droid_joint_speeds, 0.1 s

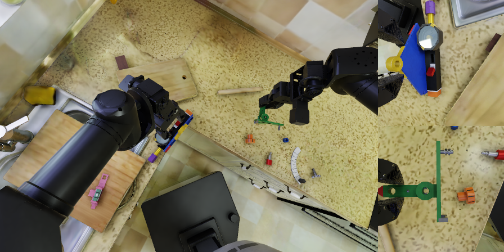R joints -92 -65 107 -75 14 -49 61, 432 -393 85, -2 8 -100, 49 87 6, 22. L joints -100 19 -117 -71 -153 15 66, 462 -8 140, -21 -24 -95, 52 -85 10, 53. Camera 363 79 799, 13 -20 -97, -36 -92 14

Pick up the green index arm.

[0.01, -0.07, -0.02, -0.30, -0.01, 0.25, -0.01, 1.00, 0.03, 0.05, 0.04, -0.07, 0.10, -0.04, -0.07, 0.49]
